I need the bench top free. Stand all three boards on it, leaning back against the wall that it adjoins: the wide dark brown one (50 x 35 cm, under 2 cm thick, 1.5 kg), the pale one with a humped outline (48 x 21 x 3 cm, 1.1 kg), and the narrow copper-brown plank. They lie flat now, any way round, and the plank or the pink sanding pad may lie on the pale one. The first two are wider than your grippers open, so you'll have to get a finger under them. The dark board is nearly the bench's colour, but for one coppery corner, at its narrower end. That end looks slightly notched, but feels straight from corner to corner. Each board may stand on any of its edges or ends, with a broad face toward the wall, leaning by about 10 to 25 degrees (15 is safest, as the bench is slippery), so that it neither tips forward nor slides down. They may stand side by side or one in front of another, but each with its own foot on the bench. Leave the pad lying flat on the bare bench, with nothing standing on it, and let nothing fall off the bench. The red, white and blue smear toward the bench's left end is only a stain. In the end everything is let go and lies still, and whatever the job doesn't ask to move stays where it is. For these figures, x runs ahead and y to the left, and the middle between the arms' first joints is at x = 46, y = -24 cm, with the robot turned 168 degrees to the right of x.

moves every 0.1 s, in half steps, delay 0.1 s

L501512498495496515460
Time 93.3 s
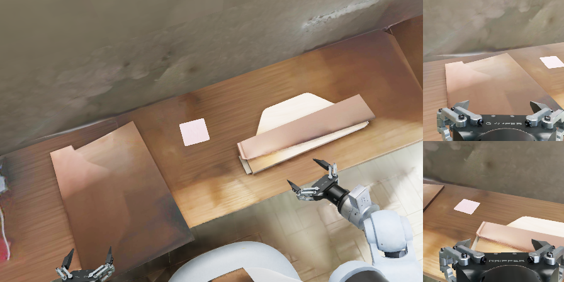C571 R563748313451559564579498562104e611708175 L416750258495559580600498508104e474710124

L503524497488492532460
L523534493488496540464e516438463
L529540486490502547484e506420454
L543560469490508547494
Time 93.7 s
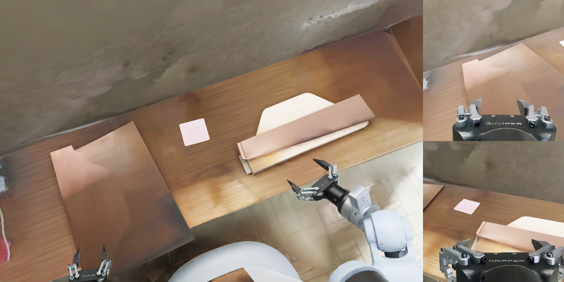C571 R563748313451559564579498562104e611708175 L414755256474560575596527512061e477704120

L545566464494512546500
L547584450495520544500e475428467
L547594441497526549500e446442471
L550602434499534550500
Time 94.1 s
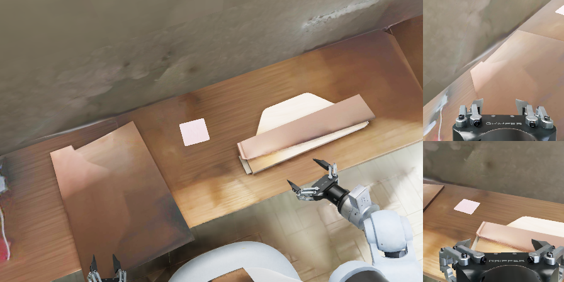C571 R563748313451559564579498562104e611708175 L420766250460547578578563502058e477691114

L550604434500538546500
L537596436503542543500
L530588444507546540500e431536514
L517582453508546540500e420548523
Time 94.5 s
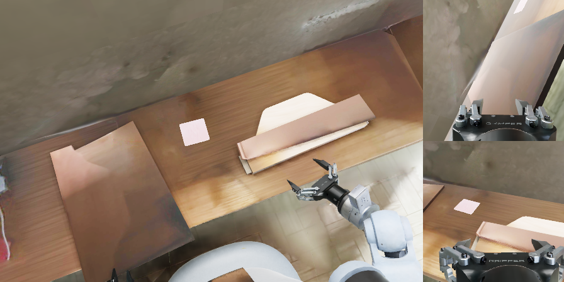C571 R563748313451559564579498562104e611708175 L429782239471530591548587487058e467690114

L514574462512548537500
L506566473513550533500
L498560480513552533500
L494544506511538524500
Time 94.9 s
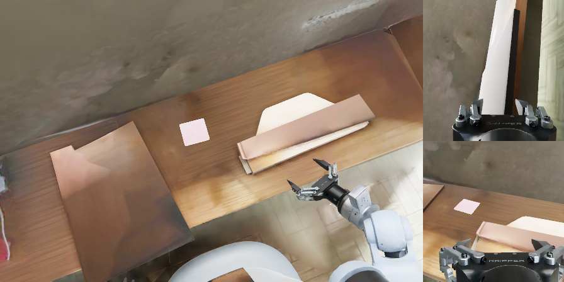C571 R563748313451559564579498562104e611708175 L434793233501515599517597485058e452701120

L491534529507522513500
L506518548503510505500
L504512554
L509502551
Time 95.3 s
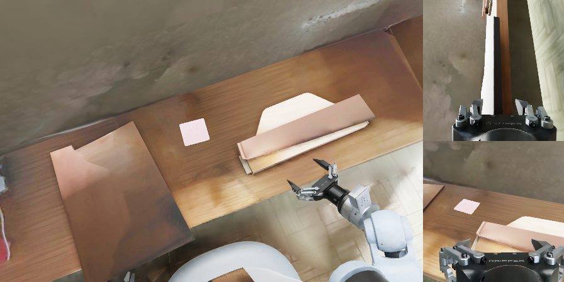C571 R563748313451559564579498562104e611708175 L433799239515512598506599487058e443710128

L507500544
L507500540
L507502540
L502500526
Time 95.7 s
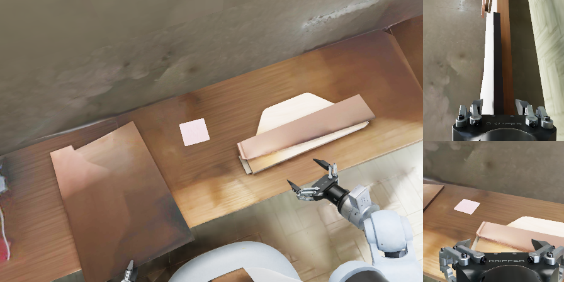C571 R563748313451559564579498562104e611708175 L435800248515512598506599487058e444713130

L501498511
hold
hold
L499498502500500500460
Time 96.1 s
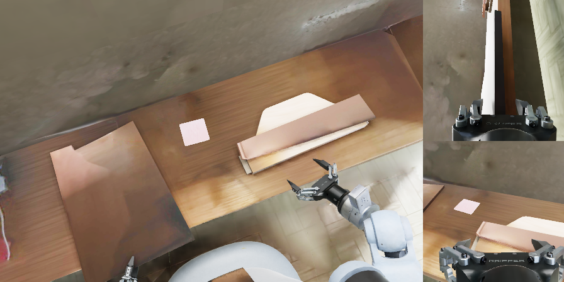C571 R563748313451559564579498562104e611708175 L435800250515511598506599488058e444714131

L499496502500500500460
L499494502500500500460
L498496499500500500473
L498486499500502500478
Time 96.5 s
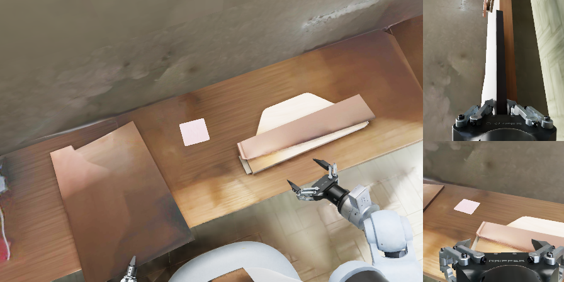C571 R563748313451559564579498562104e611708175 L435800250515511598506599488023e444714131

L496472499500502500478
L498448499500502500478
L499428502
L500408500
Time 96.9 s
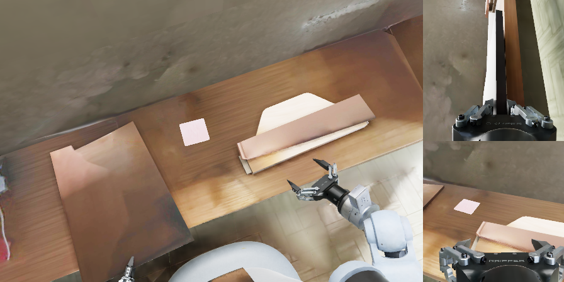C571 R563748313451559564579498562104e611708175 L435794250515513598506599486022e443709127

L501400498504502501480
L502396494500502500481
L503394490497504497483
L503388490491504495483
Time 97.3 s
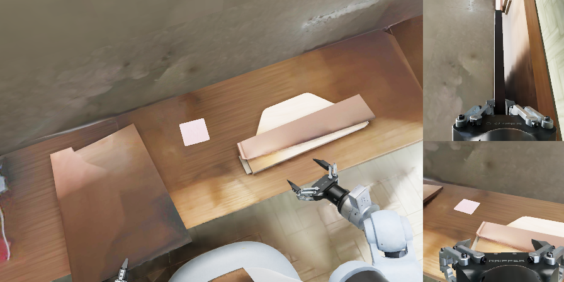C571 R563748313451559564579498562104e611708175 L434777248515515598507598484018e440694120

L501382496485504493483
L500376500486504491490e475366480
L502378501486506491490
L505380506484506491490
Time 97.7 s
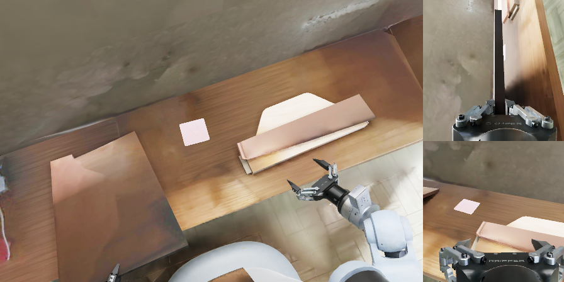C571 R563748313451559564579498562104e611708175 L432758244517528594513594470018e437670115

L505380512483506493490
L502382521483506493490
L499386531483504493490
L496400539485504493490e521458500
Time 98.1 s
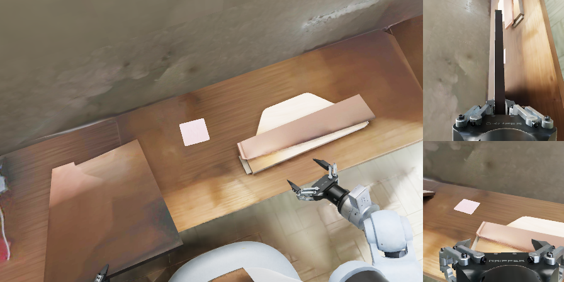C571 R563748313451559564579498562104e611708175 L430739245521542588519587454018e437647114

L498412541485506493490e513486498
L494420546487506496490
L495428551489504496490
L494434555487504496490e453512517
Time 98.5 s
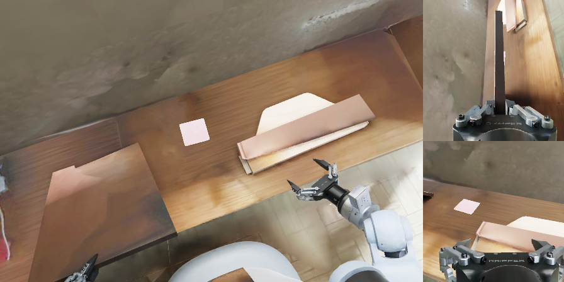C571 R563748313451559564579498562104e611708175 L428725251525553581524578442018e436641116

L491436556483504495490e442536518
L486434565481506494490
L481434569479506493490
L479438569480504496490e391556567
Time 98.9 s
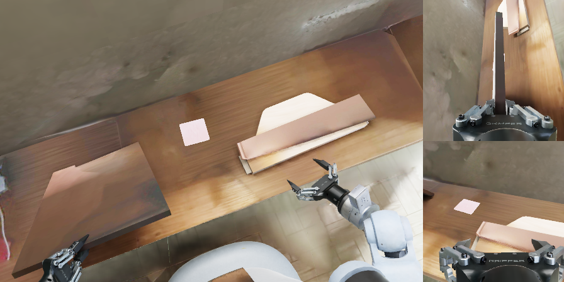C571 R563748313451559564579498562104e611708175 L425713263529563572529566430018e423645123

L479444567482504497490e395570576
L486462544494502498490
L495482517
L504494501
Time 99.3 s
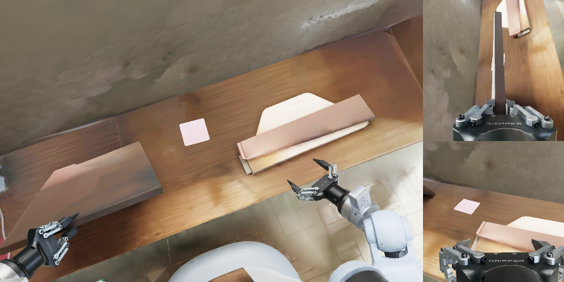C571 R563748313451559564579498562104e611708175 L421705272532570565530557424019e406653134

L503494503
L503494503
L503494503
L503494503
L501496503
L502498501
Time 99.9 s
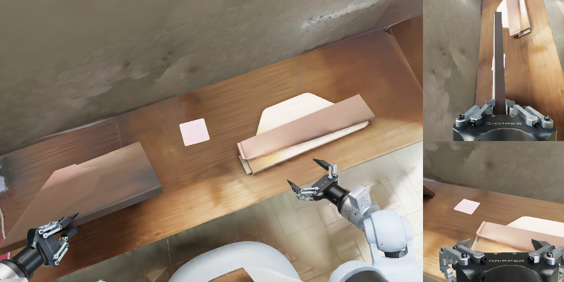C571 R563748313451559564579498562104e611708175 L421705272531569565530558424018e406653134

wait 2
L498490512500500500540
L494480525500500500540
L484478533500500500536e466532536
L477478533500498500516e468534536
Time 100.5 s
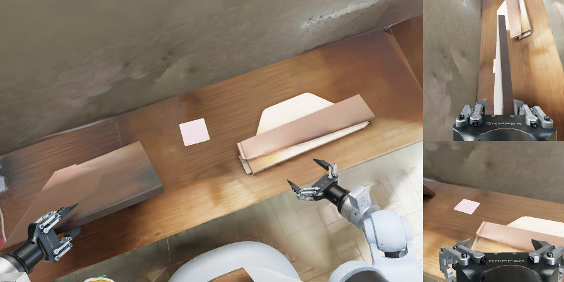C571 R563748313451559564579498562104e611708175 L422702275533569564528557423051e403654137

L474474538
L474476538
L468468555
L464460570499494502500
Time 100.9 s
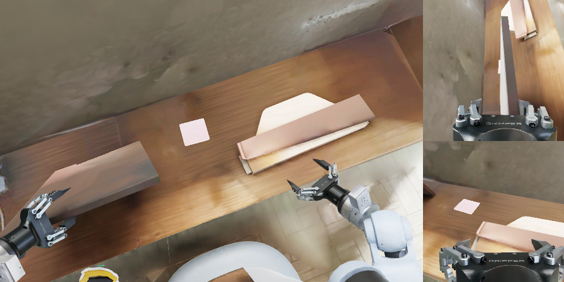C571 R563748313451559564579498562104e611708175 L420697283533569564528557423061e396658147

L453454592498492506500
L447454603497490510500
L444464613498488512500
L446478613496486511500
